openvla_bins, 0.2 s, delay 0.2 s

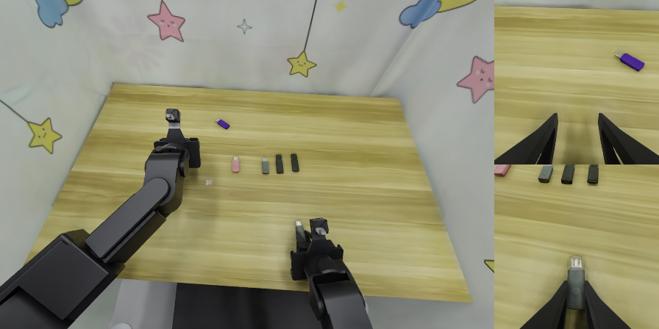R 130 168 516, -10 -33 94, 99 -11 6, 17. L -166 -54 596, -4 -35 93, 100 -1 4, 43. Base. Camera 547, 1 -48 -88

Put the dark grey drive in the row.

106 90 134 134 128 137 0 121 135 123 129 129 128 111 128 128 128
